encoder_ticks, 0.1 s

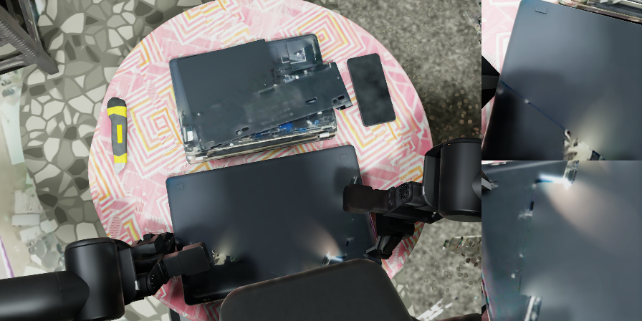R joints -64 -70 117 -125 -46 41 11, 158 -229 32, -15 30 -94, 93 -27 -24, 96. L joints -67 63 -129 -134 36 45 26, 217 182 43, 37 -25 -89, -93 -14 -34, 0. Camera 148 45 1139, 18 -4 -98, -19 -98 0
1317,1248,3383,625,1523,2509,2172,96,1285,2767,585,527,2458,2556,2347,0

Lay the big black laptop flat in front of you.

1323,1262,3377,627,1524,2466,2181,94,1298,2743,597,528,2453,2525,2351,0
